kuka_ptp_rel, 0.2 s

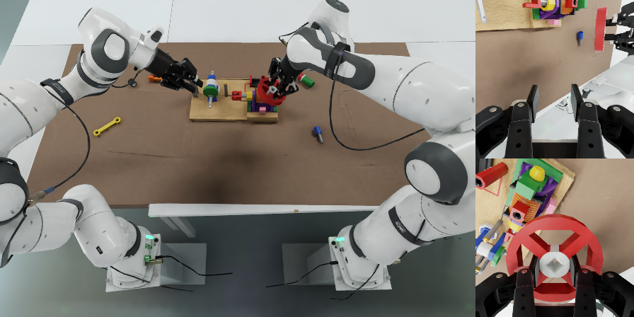R joints 43 -6 -18 -120 24 120 77, 467 -103 217, -5 40 -92, -89 -44 -15, 38. L joints -59 -25 33 -131 -34 119 -3, 426 153 293, -6 -70 -71, -3 -71 70, 39. Camera -179 1 1049, 42 2 -91, 0 -100 -2

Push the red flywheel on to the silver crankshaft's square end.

R: PTP_REL {A1 0.98, A2 0.50, A3 1.01, A4 0.49, A5 3.11, A6 1.70, A7 1.60}
R: GRIP(0.4)
L: PTP_REL {A1 0.00, A2 0.18, A3 0.03, A4 0.25, A5 0.11, A6 -0.40, A7 -0.22}
L: GRIP(38.2)
